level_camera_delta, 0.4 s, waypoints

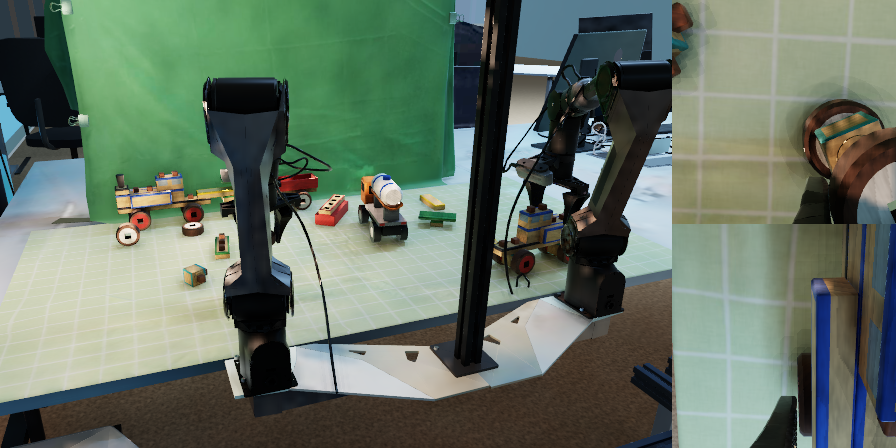R 450 388 1072, 1 100 1, -43 0 90, 83. L -140 390 949, -8 97 23, 93 -1 36, 51. Camera 499, 0 36 93, 100 0 0

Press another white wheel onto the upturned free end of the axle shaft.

R500500500500500500499 L498512500501500502488
